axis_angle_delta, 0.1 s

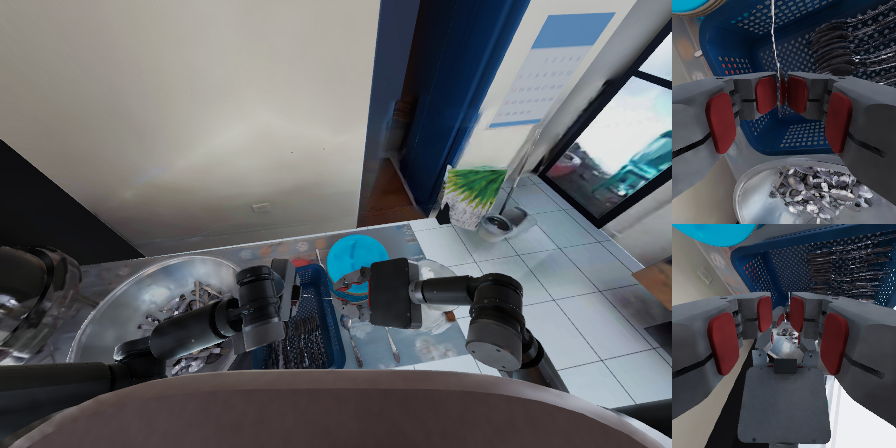R 345 -5 289, 28 61 -74, -95 9 -29, 25. L 381 144 179, 29 0 -96, -95 10 -29, 11. Base. Head 0 50. Camera 78 0 943, 63 0 -77, 0 -100 0

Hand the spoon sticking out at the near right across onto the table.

right position: 0.0 0.0 0.0; rotation: -0.18 -0.80 0.57 0.1; gripper: 3.2
left position: 0.0 0.0 0.0; gripper: 1.1
base: 0.0 0.0 0.0
